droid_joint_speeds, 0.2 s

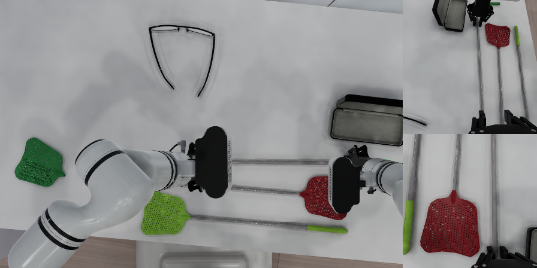R joints 38 89 -121 -54 -119 -71 105, 347 -321 11, 0 0 -100, 100 0 0, 17. L joints -68 -105 114 51 105 80 -132, 352 1 130, -11 -34 -93, -99 1 11, 39. Camera 454 -5 860, -5 2 -100, 1 -100 -2

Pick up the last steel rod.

[-0.04, 0.01, 0.01, 0.08, 0.01, 0.06, -0.09, 1.00, 0.00, 0.00, 0.00, 0.00, 0.00, 0.00, 0.00, 0.36]
